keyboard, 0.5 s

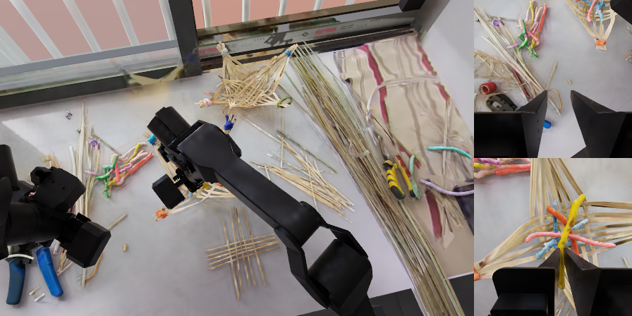R -88 681 249, -15 97 19, 77 -1 64, 3. L -288 584 125, 9 97 23, 88 3 -47, 30. Camera 753, 0 92 39, 100 0 0

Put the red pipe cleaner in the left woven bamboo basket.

R> d3 r10 s3 l1 z27
